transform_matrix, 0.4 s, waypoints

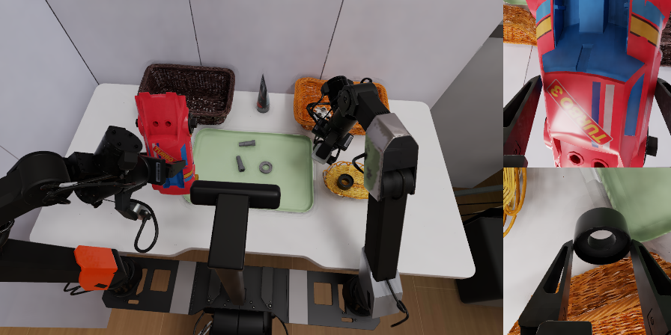R 392 -213 70, 14 11 -98, 44 89 16, 45. L 206 180 244, 68 -29 -67, 22 96 -18, 90. Camera -109 -34 799, 49 3 -87, 8 -100 1
right matrix: -0.888 0.437 0.140 0.392 0.452 0.885 0.108 -0.213 -0.077 0.159 -0.984 0.070; gripper: 0.045
left matrix: -0.697 0.222 0.681 0.206 0.024 0.958 -0.287 0.180 -0.716 -0.184 -0.673 0.244; gripper: 0.090

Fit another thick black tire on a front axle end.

right matrix: -0.803 0.581 0.130 0.374 0.577 0.706 0.411 -0.139 0.147 0.405 -0.902 0.087; gripper: 0.030
left matrix: -0.697 0.224 0.682 0.206 0.024 0.957 -0.289 0.180 -0.717 -0.185 -0.672 0.244; gripper: 0.050
